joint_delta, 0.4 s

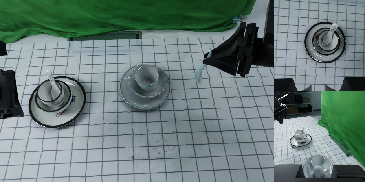R joints -1 92 78 -24 -65 -36, 394 -161 246, 35 90 -27, 93 -36 1, 13. L joints 4 83 83 -68 2 -2, 282 308 192, 37 0 -93, 8 -100 3, 27. Camera 93 19 676, 45 -1 -89, -2 -100 0

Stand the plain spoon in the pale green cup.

R578535519589563586487 L500500500500500500499
